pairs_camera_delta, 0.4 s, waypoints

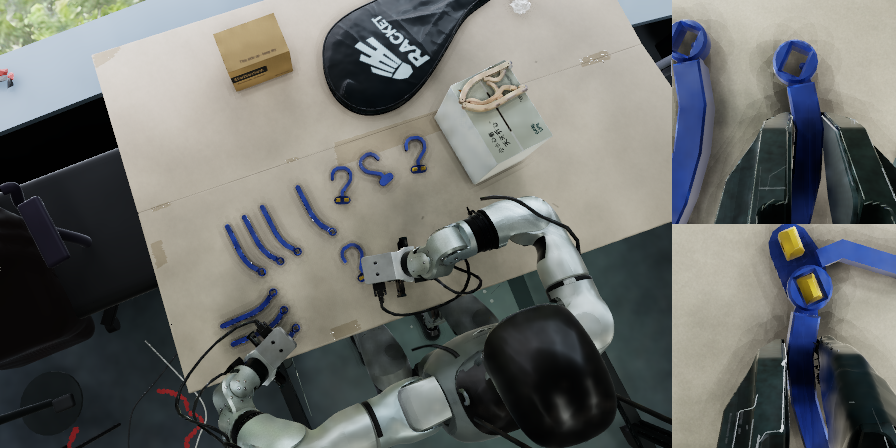R 94 97 923, -43 24 87, -18 -97 18, 12. L -96 229 903, 43 -30 85, 72 68 -13, 11. Camera 942, 0 -18 -98

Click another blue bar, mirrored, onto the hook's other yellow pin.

R: position x=+0 y=-1 z=-4 rotation rx=-0.1 ry=-0.1 rz=+0.0 grip=+14 | L: position x=+5 y=-15 z=-28 rotation rx=-0.2 ry=+0.0 rz=-0.2 grip=-11
